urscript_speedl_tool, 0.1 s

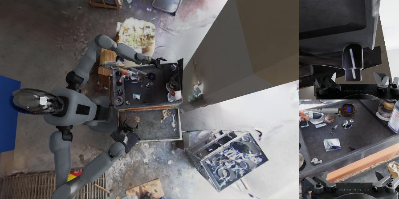R -151 1108 8, 24 73 64, 94 -1 -35, 97. L 166 1209 573, 93 36 -5, 8 -9 99, 79. Camera 1305, 0 98 18, 100 0 0

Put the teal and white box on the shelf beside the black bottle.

speedl(in_tool([-0.026, 0.078, -0.220, 0.00, 0.00, 0.00]), a=5) # right
rq_move(9) # right
speedl(in_tool([0.000, 0.000, 0.000, 0.00, 0.00, 0.00]), a=5) # left
rq_move(57) # left
